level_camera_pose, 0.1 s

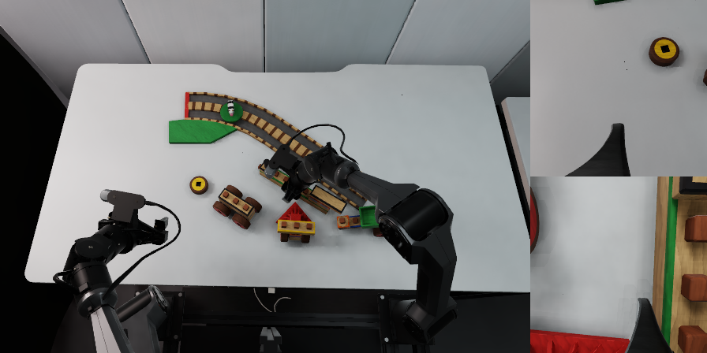R 72 920 342, -22 97 14, 55 0 83, 48. L -270 782 206, 12 82 55, 98 -1 -19, 74. Camera 954, 0 93 37, 100 0 0
R518730336478597514555500583048 L433696301512582555598499481074

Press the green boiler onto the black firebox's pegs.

R517733336478596515555500584046 L433696301512582555598499481075
